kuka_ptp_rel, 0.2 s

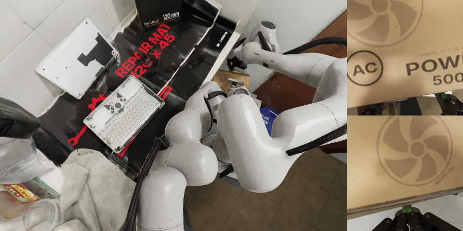R joints 43 -85 -126 -103 -76 123 -152, 109 -734 -171, 11 22 -97, 94 29 17, 1. L joints -58 88 -39 -66 75 147 -48, 44 -533 -184, 3 -27 -96, -96 -29 5, 88. Camera 140 -72 811, 13 -23 -96, -87 -50 0

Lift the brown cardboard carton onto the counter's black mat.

R: PTP_REL {A1 -0.22, A2 -0.05, A3 -0.18, A4 -0.15, A5 0.43, A6 -0.52, A7 -0.43}
R: GRIP(1.2)
L: PTP_REL {A1 -0.28, A2 0.78, A3 -0.48, A4 1.46, A5 -0.56, A6 -0.49, A7 1.13}
